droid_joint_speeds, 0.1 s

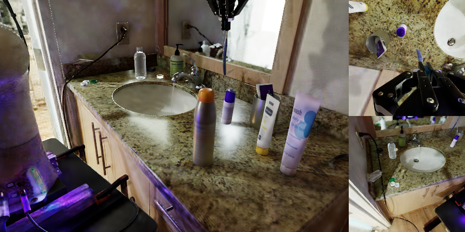R joints 0 2 -18 -107 4 118 -20, 585 -170 309, 17 1 -99, 0 100 1, 11. Camera -90 -575 377, 66 60 -44, 68 -74 1

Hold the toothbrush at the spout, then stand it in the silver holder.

[-0.09, 0.10, -0.08, 0.21, 0.01, -0.12, -0.17, 1.00]
